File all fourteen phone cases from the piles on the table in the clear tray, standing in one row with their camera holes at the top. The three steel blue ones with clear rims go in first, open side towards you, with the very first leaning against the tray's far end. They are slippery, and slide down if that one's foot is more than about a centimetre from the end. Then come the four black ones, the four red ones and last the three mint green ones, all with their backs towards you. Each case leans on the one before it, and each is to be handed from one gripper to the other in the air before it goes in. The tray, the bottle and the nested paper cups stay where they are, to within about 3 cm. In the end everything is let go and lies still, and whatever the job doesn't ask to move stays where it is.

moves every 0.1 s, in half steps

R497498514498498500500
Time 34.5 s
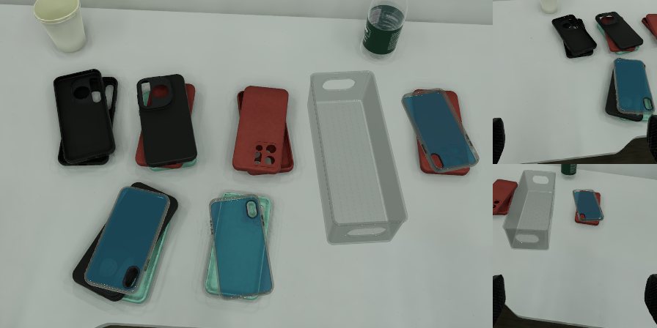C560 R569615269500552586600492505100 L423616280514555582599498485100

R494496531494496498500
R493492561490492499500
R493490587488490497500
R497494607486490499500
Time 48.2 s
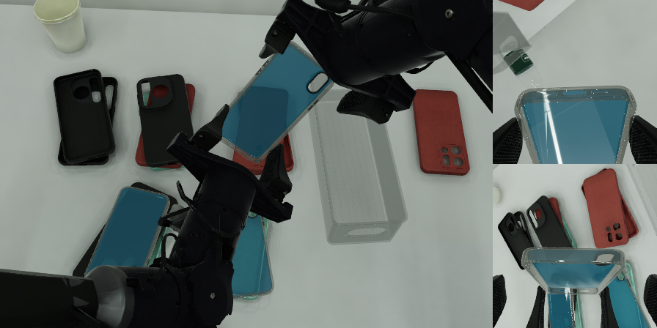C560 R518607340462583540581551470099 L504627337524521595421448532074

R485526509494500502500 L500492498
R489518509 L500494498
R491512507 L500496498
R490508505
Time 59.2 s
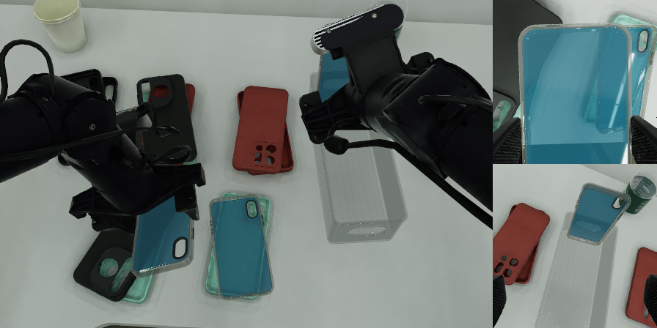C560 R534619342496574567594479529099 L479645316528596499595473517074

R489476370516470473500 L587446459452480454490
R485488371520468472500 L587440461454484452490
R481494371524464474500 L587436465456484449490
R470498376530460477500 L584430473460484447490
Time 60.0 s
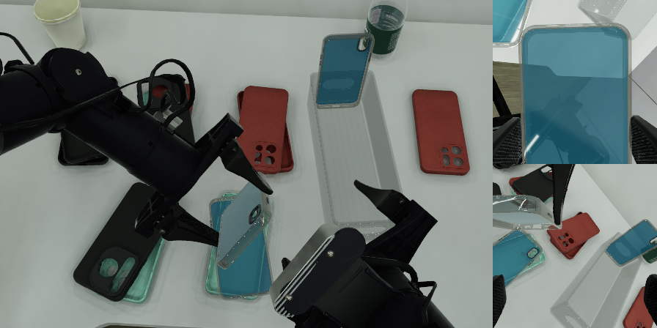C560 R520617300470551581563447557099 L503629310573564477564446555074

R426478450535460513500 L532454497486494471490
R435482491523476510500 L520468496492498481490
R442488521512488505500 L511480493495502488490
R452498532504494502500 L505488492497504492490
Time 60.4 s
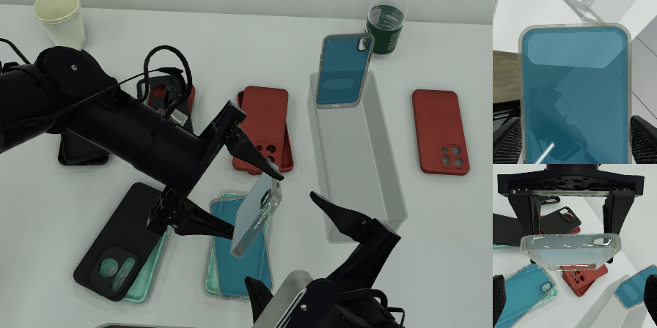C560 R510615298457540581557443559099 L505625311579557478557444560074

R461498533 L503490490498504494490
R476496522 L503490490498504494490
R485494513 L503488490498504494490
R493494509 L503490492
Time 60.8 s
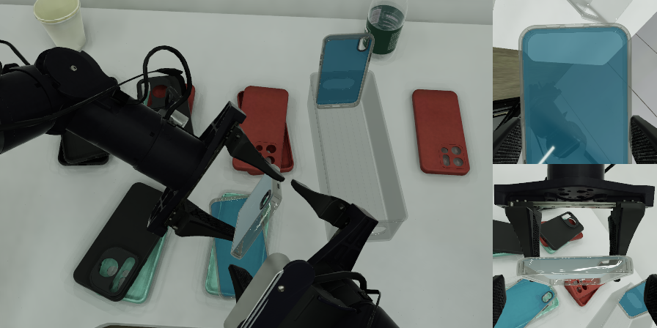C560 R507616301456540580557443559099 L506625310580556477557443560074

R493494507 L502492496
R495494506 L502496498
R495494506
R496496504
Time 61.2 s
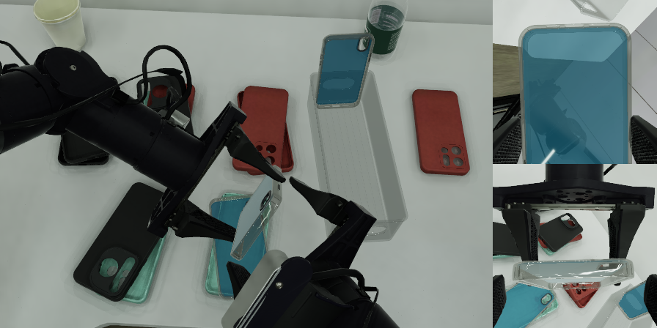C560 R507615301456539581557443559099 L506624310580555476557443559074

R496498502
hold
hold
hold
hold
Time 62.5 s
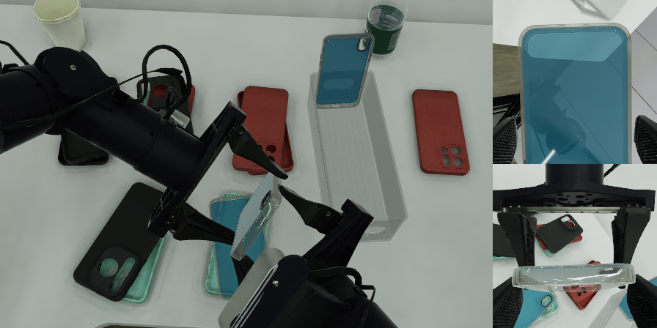C560 R506615301456539581557443559075 L506624310580555476557443559089

L490494505500500500517
L483490507
L463480515502500502500
L447472520504498504500
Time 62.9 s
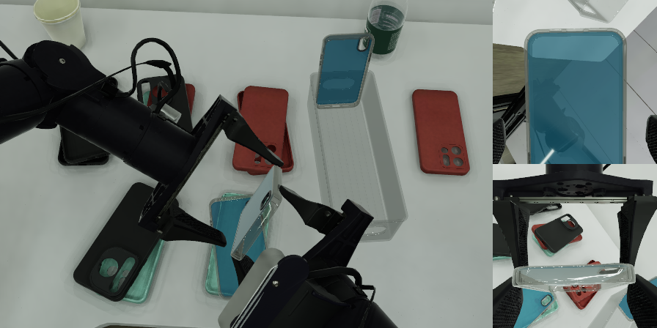C560 R506615301456539581557443559075 L504623311581554476556443560098

R507494515498510500490 L435494515512504519500
R517490531496518500490 L430522506517512535500
R533480562492534503490 L430544504522516546500
R549474582486548503490 L432552504522516550500
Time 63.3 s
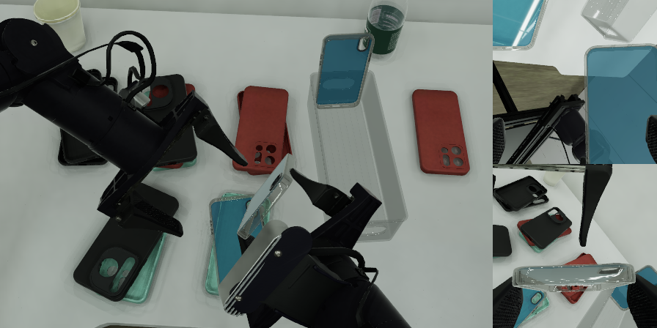C560 R509613307465541584565446553075 L491626314568569478569449551098

R560476597478558506490 L444552507522516552500
R567482603472562506490 L456552508522518554500
R567494605467562509490 L477552508522518554500
R565502605463558511490 L489558511522518554500
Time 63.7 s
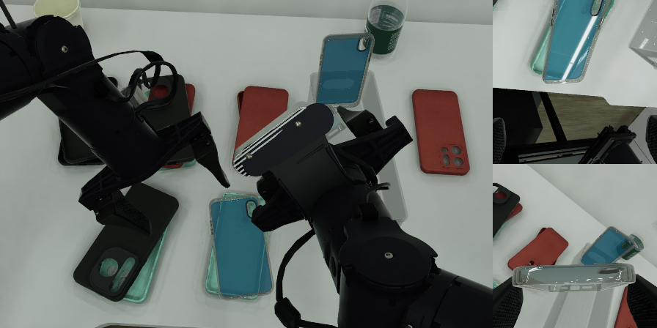C560 R520609325494553585583456534075 L485633314543588481586465537098

R557510608459552517490 L507560513524516552500
R551516612458548522490 L519556516528516550500
R545522615460538527490 L538550519532514546500
R540526617462532529490 L550546518535514541500
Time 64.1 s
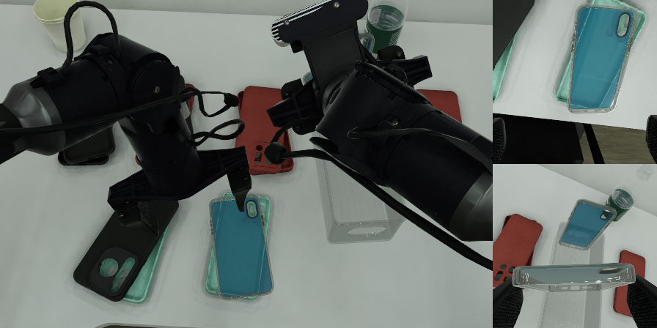C560 R528611342509570571594470517075 L488641315519598489596485525098

R538528619471524533490 L555538516537512533500
R538526619477518534490 L557530513534510525500
R539524607484512531490 L547520512529508516500
R538520597490510527490 L541514511523506510500
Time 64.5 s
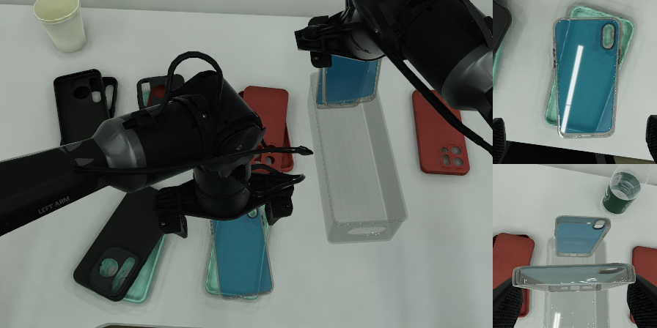C560 R536617363504582557599491506075 L497647315501600505599498515098

R528514574496506520490 L525508510516502505500
R521508557499504516490 L515504511510500501500
R511500533501500510490 L509502509508500499500
R503494518502500506490 L509500509
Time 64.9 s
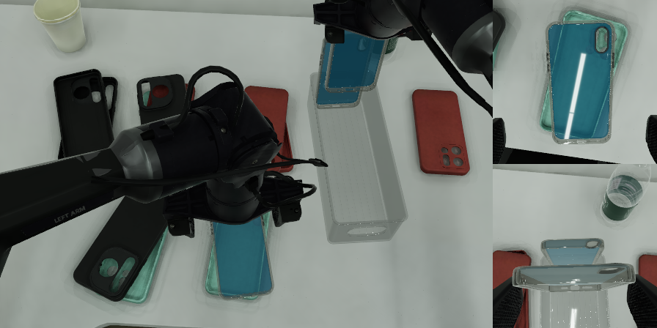C560 R540620371499584554600499503075 L498647316499600508599500514098

R499492510 L509502509
R499492508 L509502507
R499492508 L506502505
R499494508 L504500504
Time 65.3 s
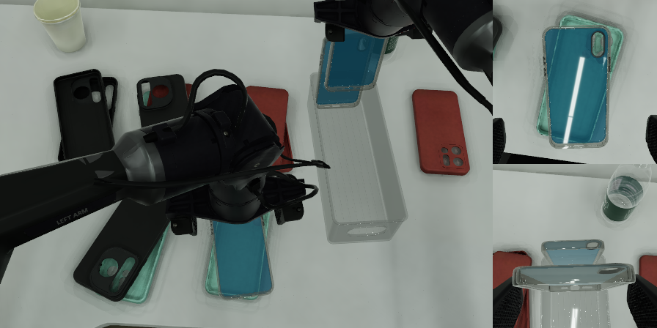C560 R540620371499584554600500503075 L499647317500599511599499514098

R498494506
R500496506
R500496506
R500496504
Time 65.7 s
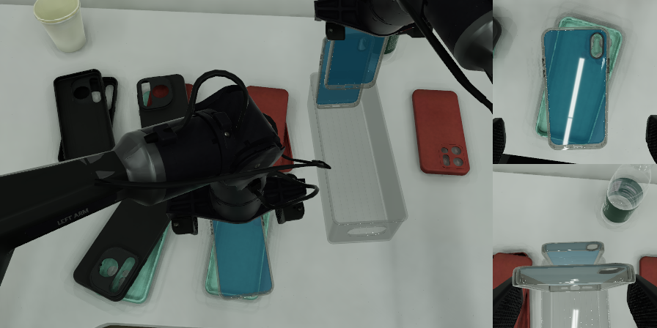C560 R540620372498584554600500503075 L499647317500599511599499514098

R498498502
R498498502
R500500500
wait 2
R500516502 L502506500
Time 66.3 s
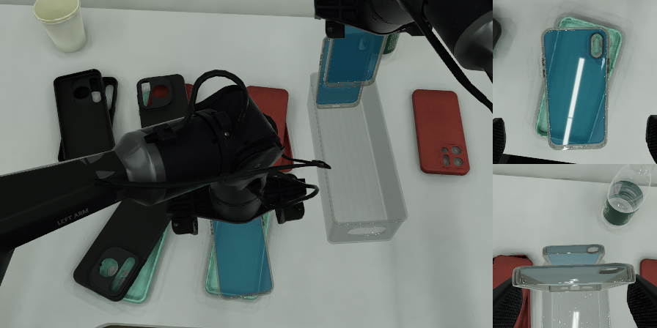C560 R540619372498583555600500503075 L499648317500599511599499514098

R498530504 L502512498
R498552506 L502524496
R501572508496500500490 L502536494
R501578508 L499550492
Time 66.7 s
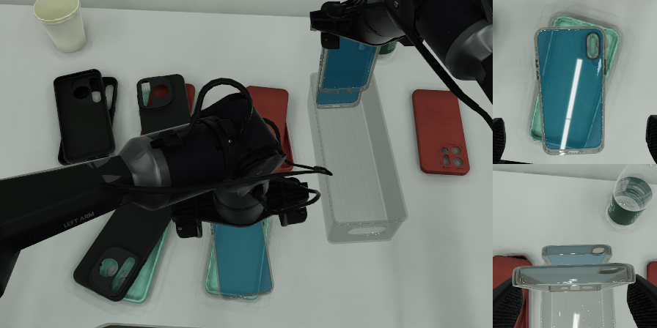C560 R539626374497583556600501504075 L500651317501599512599498514098

R505576508 L497560490496500504500
R502566506496502500490 L497560492
R502556506 L495556492
R504538504 L496538494
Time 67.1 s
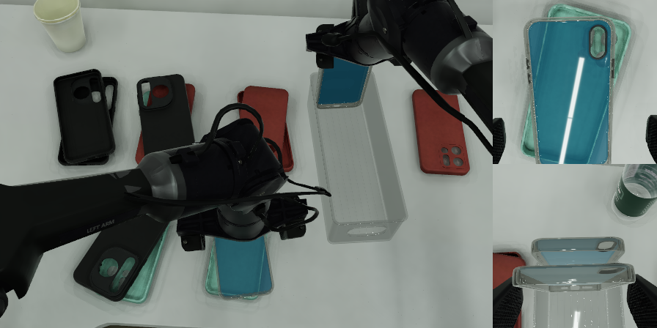C560 R539635375497584554600501504075 L501659316500599511599499514098

R504532504 L494532497
R504528506 L494530497
R504524504 L494526497
R506522503496502498490 L494524497
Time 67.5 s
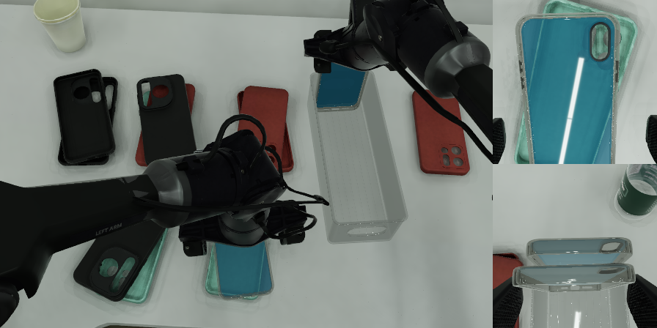C560 R539639376496584554600501504075 L501663316500599511599499514098

R506518503 L492522497
R506512503496502498490 L492520497
R504506506 L492520497
R504504504496502498490 L492520497
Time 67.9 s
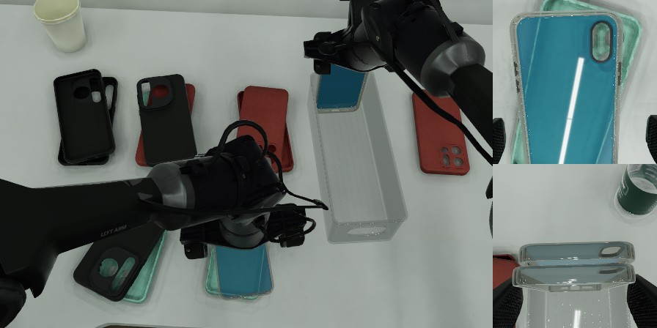C560 R539641377497584554600501504075 L501665316500599511599498513098

R504504502494500498490 L492520497
R504506500494500498490 L490520497
R504504500 L490516497
R504504498 L492512497
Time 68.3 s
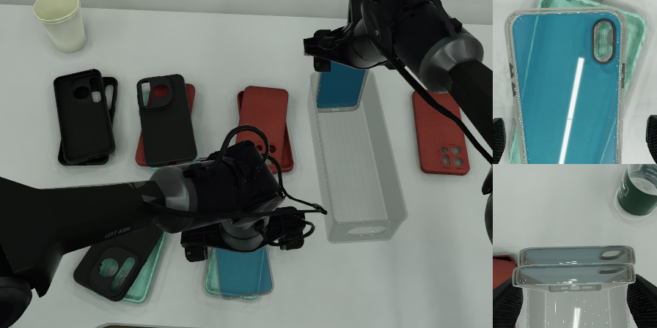C560 R539641378497585552600501504075 L501667316500599511599498513098

R504506498 L492508499
R504506498 L490506499
R504504498 L490506499
R504504498 L492504499
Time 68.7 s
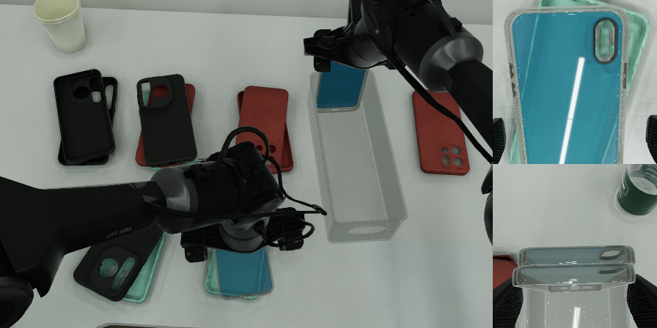C560 R539641378497585552600501504075 L501668316500599511599499513098

R502504498 L492504499
L494502500
L494502500
hold
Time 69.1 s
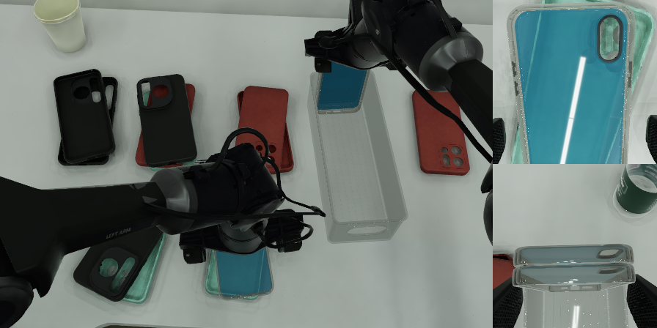C560 R540642378498586551600501504075 L500668315499599510599500513098

hold
hold
hold
R500500498500500500526 L500498500500500500465
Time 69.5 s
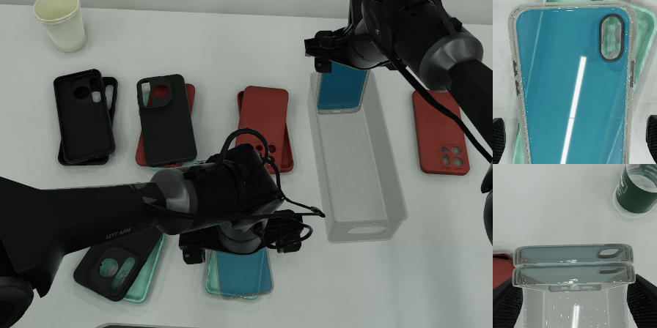C560 R540642378498586551600501504079 L500668315499599510599500513092

R500500498500500500526 L500498500500500500465
R500500500500500500517 L500500500500500500479
L500500500500500500490
L500500500500500500490
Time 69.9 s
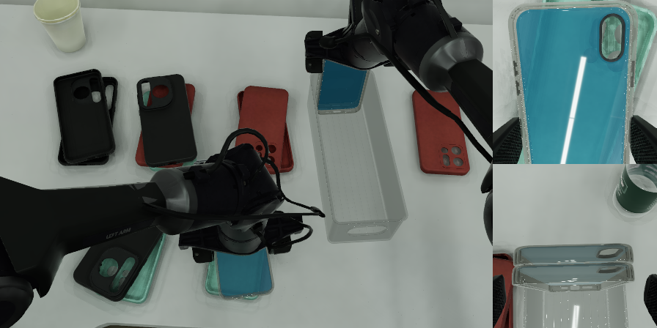C560 R540642378498586551600501504099 L500668315499599510599500513074

L500500500500500500490
hold
R499486490 L500480500
R501472482 L500462500
R489456459495502506500 L494440498511508509490
R477444440491504513500 L488422497522516520490
R449458418480510526500 L482428501537526531490
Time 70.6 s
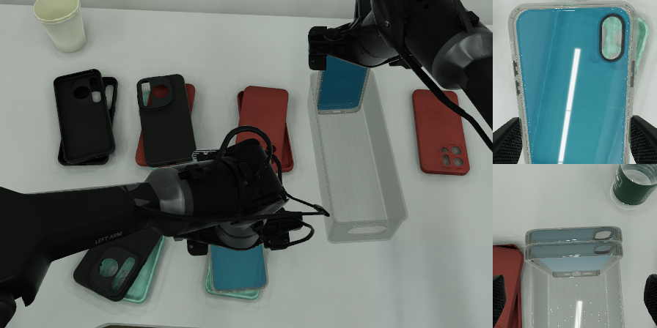C560 R540636373497587550600502502099 L499663316495599514599504510074

R424476402471512534500 L480438502547532536490
R409492393461514541500 L477446510555534536490
R405496389459512541500 L471450512559534535490
R407492389457512542500 L471450514561538529490
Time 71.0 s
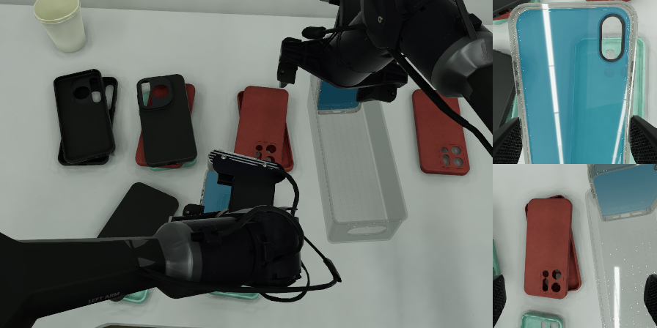C560 R527633358482592535597522493099 L495654317482588543597524493074

R407488389457510540500 L477448516562540523490
R411484389459508535500 L489450509555542516490
R415482389461508533500 L500454504549544508490
R421492396466506527500 L508464499536538503490
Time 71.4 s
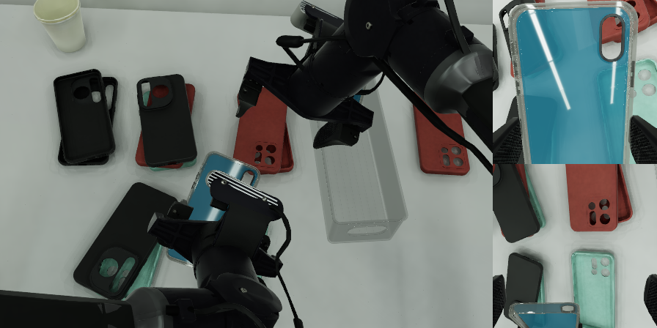C560 R511631339463592514590539479099 L491647318487566574589541479074

R428502404470504521500 L512472495526530500490
R444518424481502512500 L512480495516518499490
R457528441491502507500 L510486495508508497490
R469526460 L508488497
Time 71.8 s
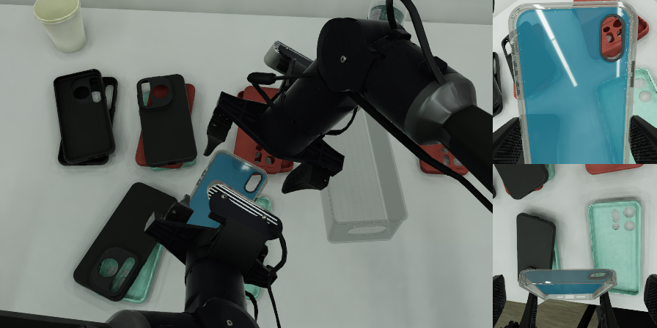C560 R502634327458591504587542474099 L492645318494560580586544473074

R476522472 L506490498
R485510485 L504490498
R489502493 L504492498
R494496497 L504492498
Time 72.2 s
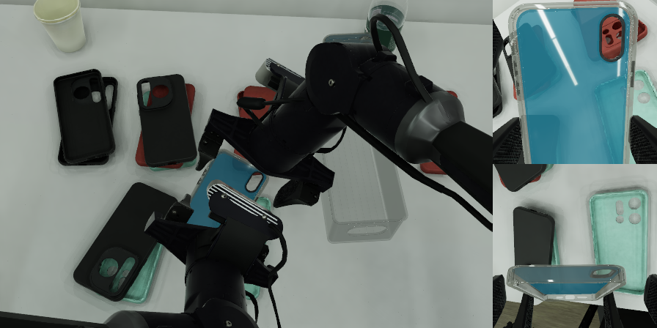C560 R500637324457590504587542474099 L492645318495560580586543473074

R496494496 L502496498
R496494496
R496496496
R496498496
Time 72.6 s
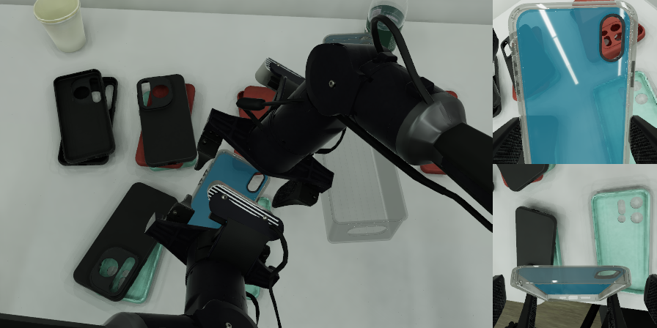C560 R500636324457590505586543474099 L493644318495560580586543473074

R498498498
hold
hold
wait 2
R500500500500500500465
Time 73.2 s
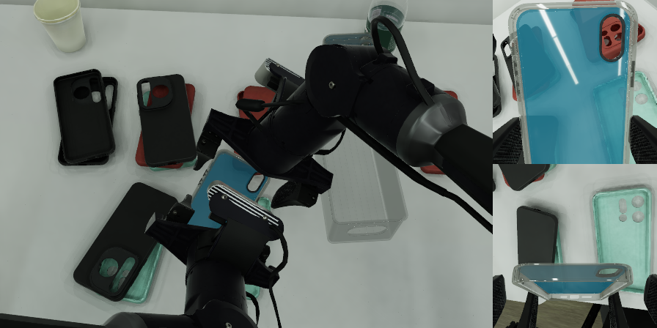C560 R499636324457590505586543473092 L493644318495560580586543473074

R500500500500500500465
R500500500500500500479
R500500500500500500490
R500500500500500500490
R500502500498500500490
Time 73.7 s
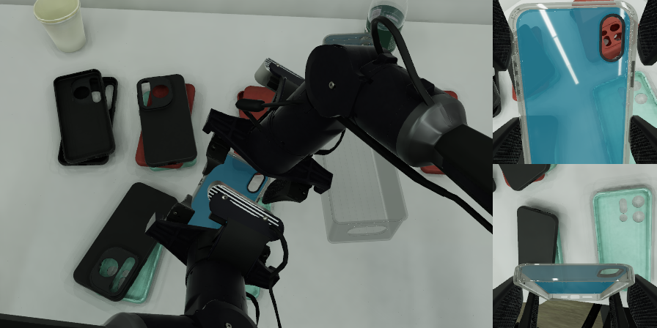C560 R499636324456590505586543473075 L493644318496560580586543473074

L500498500500500500526
L500498500500500500526
L501488488500500500517
L504480476
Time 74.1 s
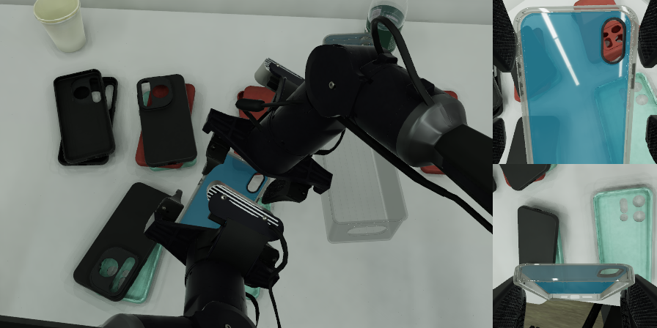C560 R499636324456590505586543473075 L493643317496559581586543474098

L485466463494494500500
L466458457486486499500
R505492512506498498490 L427466470472470496500
R510482523510496497490 L399478486459458493500
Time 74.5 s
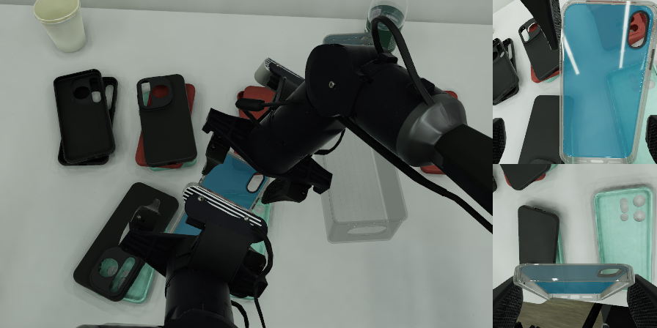C560 R499636324456590505586544473075 L488637312491563577589540478098

R522462550521494492490 L402492504451454490500
R534448571531492487490 L415500517449452486500
R553440590537492483490 L462506547448456480500
R566440597541492481490 L498508576450460474500
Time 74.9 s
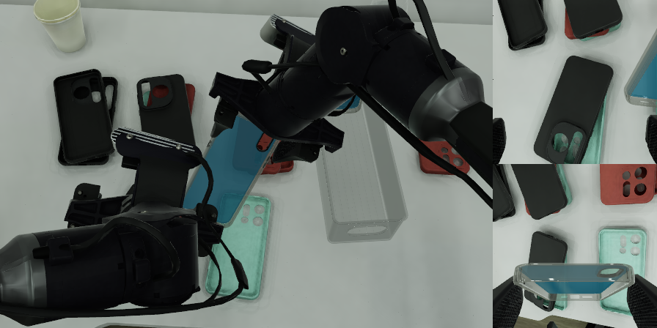C560 R503626335460590518589543484075 L472635317477584550596528498098

R576446600542494476490 L520512603458468471500
R582452600542496473490 L525520614466476473500
R590462599542498469490 L520524621474482474500
R596468598541498467490 L514524625480486474500
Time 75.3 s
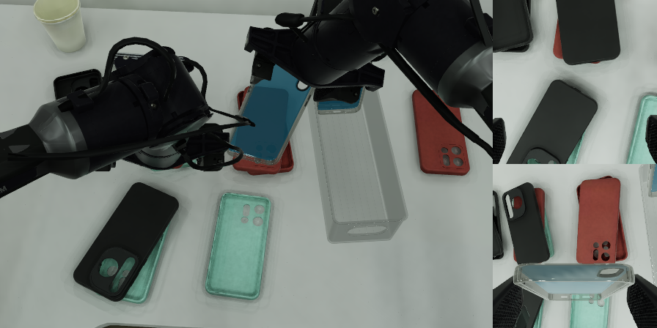C560 R516619350471589536594533494075 L474637336483594530598514511098

R602476598543496462490 L504526626486490473500
R606482600543496460490 L496526627490492475500
R600494590539494461490 L489524615494494476500
R591502579535492463490 L487524607496496478500
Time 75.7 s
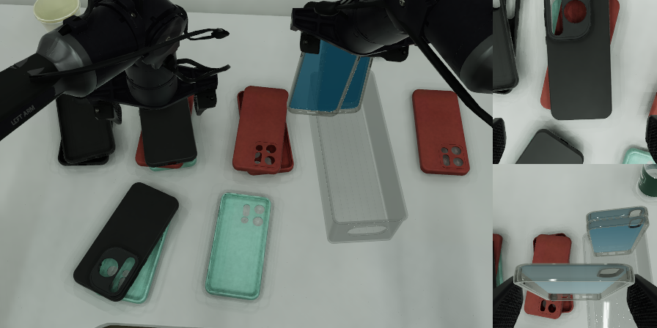C560 R532617364487584553599514502075 L472641356493597524598503518098

R571508558526492470490 L487518581499498482500
R556514544518492474490 L491516563499500486500
R534510527511494483490 L499510536501500492500
R519506516507496491490 L506506520502502494500
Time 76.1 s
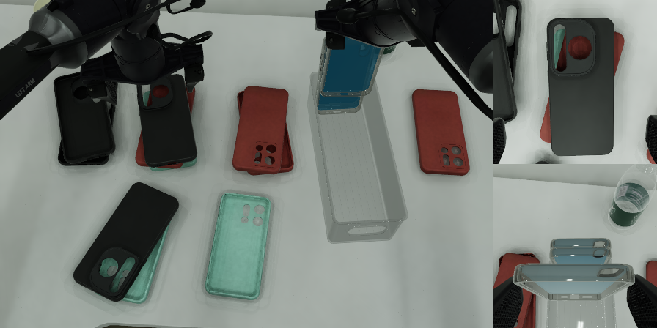C560 R539619369494580560600503506075 L469643365497597523598498520098

R511502511506498496490 L507504511
R509502509504498496490 L509502509
R509500509 L507502509
R509498507 L507502509
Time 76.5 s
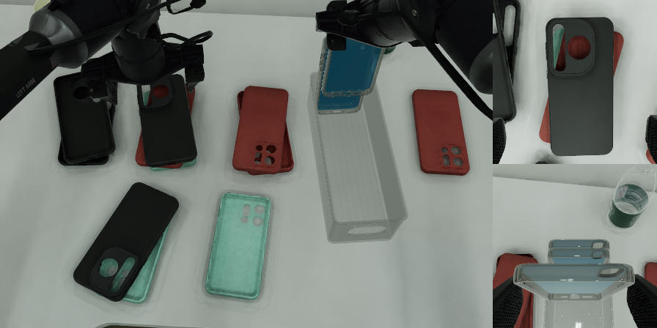C560 R540619370494580560600502507075 L469644365497597523598498520098

R507498507 L505502508
R504500506 L504502506
L502500506
L502500506
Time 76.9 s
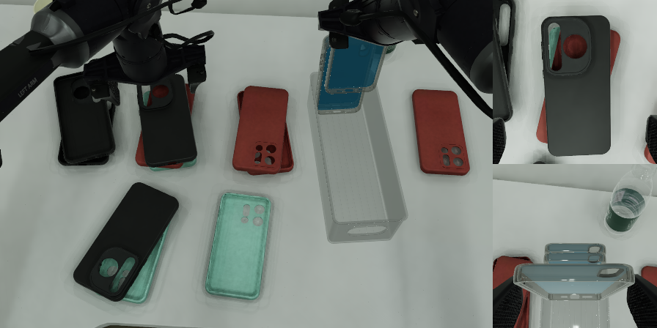C560 R540619370495579561600501507075 L470644365498597522598497519098

L502498504
L502498504
hold
hold
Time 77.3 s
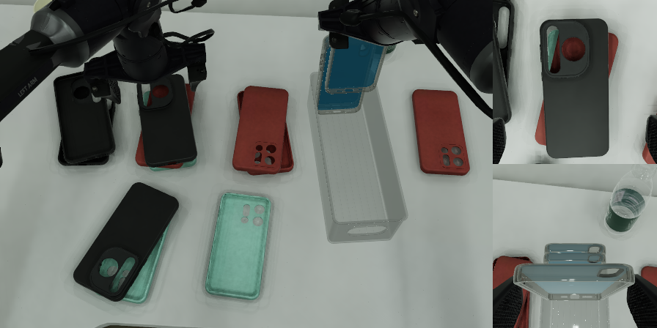C560 R540619370495579561600501507075 L470644365499597523598497519098

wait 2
R498516502 L500508502
R498532504 L500516502498500500500
R497556506 L500532506494500502500
R497572506 L500546506492498503500
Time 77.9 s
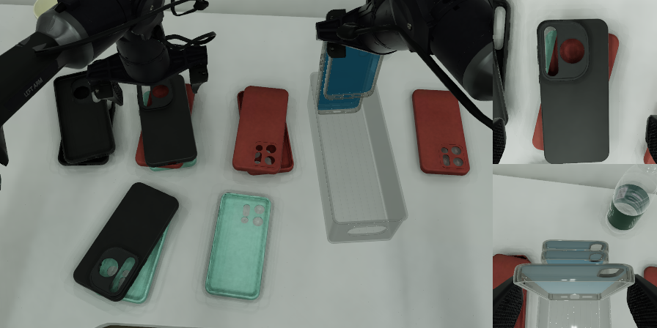C560 R540623371495579561600500508075 L470646366499597523598497519098

R498574506 L501556508492498505500
R498566506 L500558506492498505500
R498542506 L500540506
R499532508 L500534506
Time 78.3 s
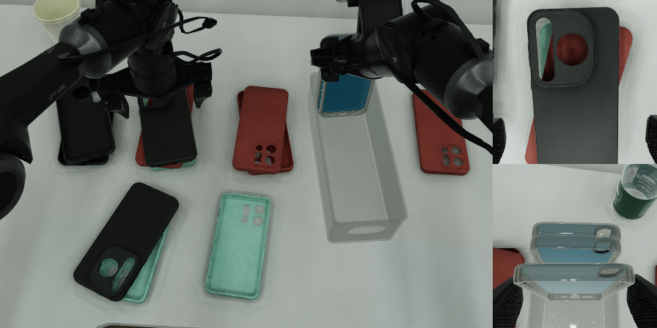C560 R540636372495579561600499509075 L471656367496598518598500519098

R499528508 L500530506
R498524506 L498528504
R500522506498504502490 L496530500
R501518508 L496528498
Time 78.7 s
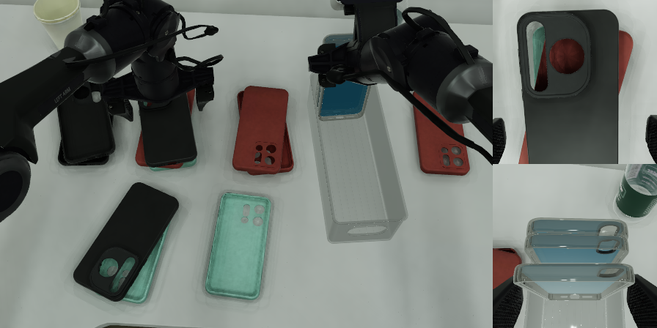C560 R540640373495580560600500508075 L471660368497598519598499518098

R501514508 L496526496
R499506510498502502490 L494524497
R499500512 L494524497
R499500510498502502490 L494520497
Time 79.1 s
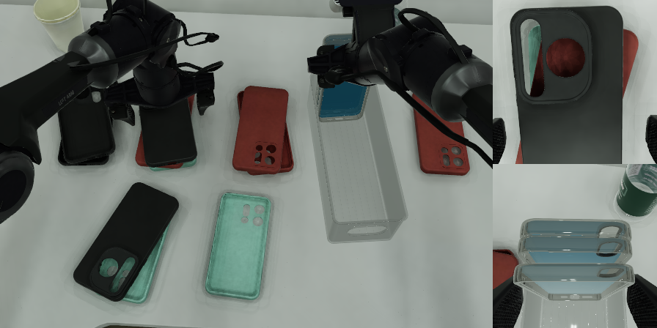C560 R540642374495580560600500508075 L471663368498598519598499518098

R498500506 L494518497
R498502504494502500490 L494518497
R500502502494502500490 L494514497
L494512495
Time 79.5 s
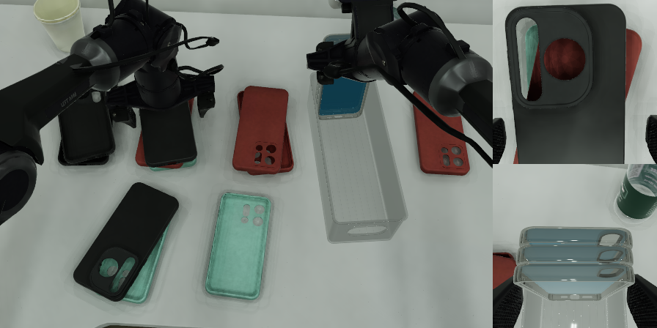C560 R540642375496580559600500508075 L471664369498598519598499518098

L494508495
L494506495
L494506495
L494506495
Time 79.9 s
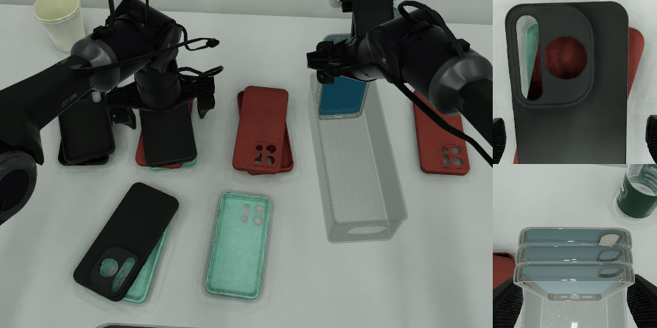C560 R540642375496581559600500507075 L471665368497598518598499519098

L494504497
L496502498
hold
hold
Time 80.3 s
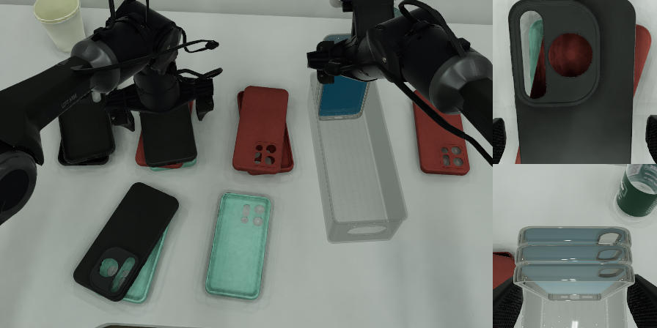C560 R540642375496581558600500507075 L471665368497598518598500519098

hold
hold
R498500498500500500526 L500500500498500500469
R498500498500500500526 L500500500498500500469
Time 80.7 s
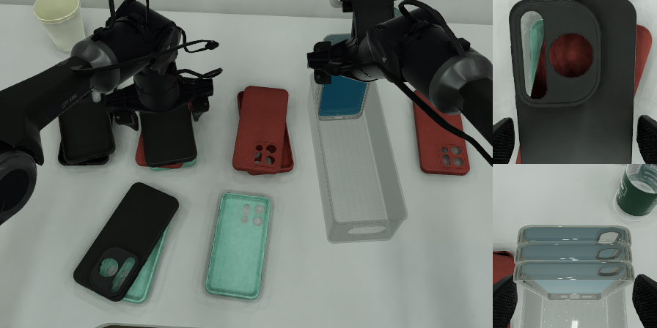C560 R540642375496581558600500507083 L471665368497598518598500519085

R498500500500500500517 L500498500498500500482
L502498500498500500490
L502498500500500500490
L500498500500500500490
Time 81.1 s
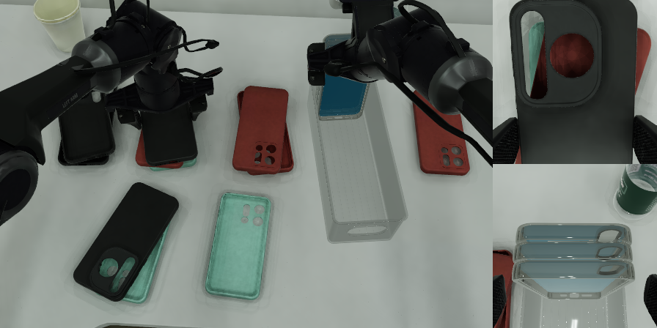C560 R540642375496582558600500507099 L471665368497598518598500520078

hold
R500486494 L500480500
R501476486 L500462498
R500456470500502502500 L508450473505506514490
R500438454498504504500 L516442447510510527490
